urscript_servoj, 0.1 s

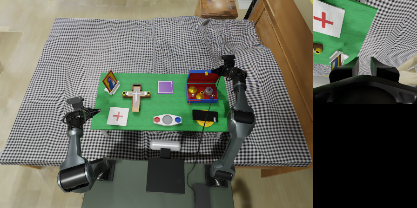R joints -9 124 -107 17 36 -22, 594 -349 474, 71 6 -70, -7 100 1, 15. L joints 21 68 -42 2 39 0, 262 397 460, 49 18 -85, -34 94 0, 21. Camera -138 21 1347, 47 1 -88, 5 -100 2
servoj([-0.1575, 2.1718, -1.8682, 0.3024, 0.6274, -0.3924]) # right
rq_move(210) # right
servoj([0.3578, 1.1786, -0.7299, 0.0329, 0.6797, -0.0058]) # left
rq_move(192) # left

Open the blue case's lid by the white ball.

servoj([-0.1450, 2.2750, -2.0883, 0.2758, 0.6297, -0.3518]) # right
rq_move(225) # right
rq_move(189) # left
